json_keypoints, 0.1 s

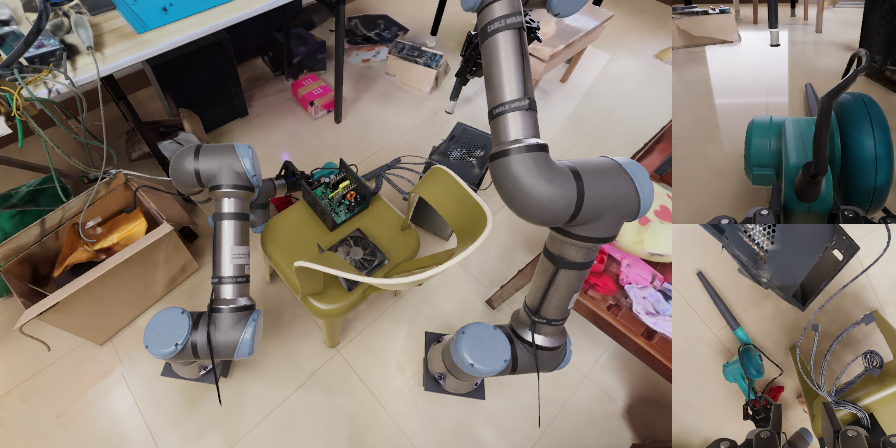R 636 -333 656, -6 29 -96, -98 -19 0, 30. L 698 86 126, 56 -71 -42, -78 -62 0, 29. Camera -187 -35 1225, 52 2 -85, 5 -100 1
{"right": {"points": [642.9, -367.0, 770.6, 660.8, -328.0, 655.7, 611.6, -337.4, 655.8]}, "left": {"points": [630.0, 170.9, 175.9, 678.4, 70.2, 125.5, 717.1, 101.0, 125.5]}}

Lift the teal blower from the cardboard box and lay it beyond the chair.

{"right": {"points": [642.9, -367.1, 770.4, 661.0, -328.0, 655.5, 611.5, -337.5, 655.6]}, "left": {"points": [629.7, 170.5, 175.5, 686.7, 76.8, 125.1, 707.8, 93.6, 125.0]}}
